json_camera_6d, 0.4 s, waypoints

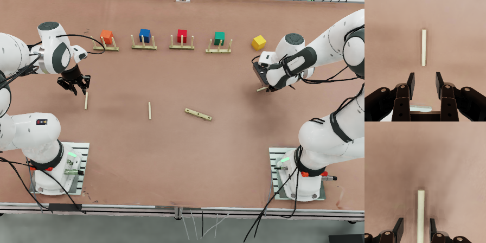R 418 -172 1338, -1 40 92, -37 -85 36, 38. L -459 -132 1212, 0 57 82, 100 -8 5, 36. Camera 1169, 2 -40 -91
{"right": {"position": [0.418, -0.172, 1.338], "rotation": [-0.927, 0.339, -0.160, -0.374, -0.853, 0.363], "gripper": 0.038}, "left": {"position": [-0.459, -0.132, 1.212], "rotation": [-0.093, -0.820, 0.564, 0.996, -0.076, 0.055], "gripper": 0.036}}

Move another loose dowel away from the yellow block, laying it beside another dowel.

{"right": {"position": [0.416, -0.174, 1.346], "rotation": [-0.932, 0.326, -0.159, -0.363, -0.855, 0.371], "gripper": 0.038}, "left": {"position": [-0.459, -0.132, 1.212], "rotation": [-0.094, -0.820, 0.564, 0.996, -0.076, 0.055], "gripper": 0.036}}
